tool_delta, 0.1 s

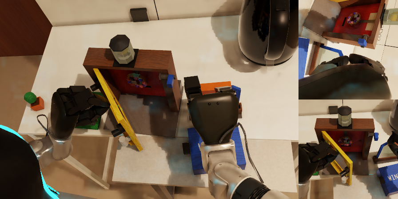R -15 539 310, -35 54 76, -22 -84 50, 0, tips -28 83 122, -23 90 119, -56 44 54. L -198 533 303, 88 26 39, 20 -96 19, 0, tips 5 84 126, 0 88 129, 43 41 59. Camera 708, -17 86 48, 98 20 0

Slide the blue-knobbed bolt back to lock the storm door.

R500500500t500500500m500500500 L496512525499521514500t500500500
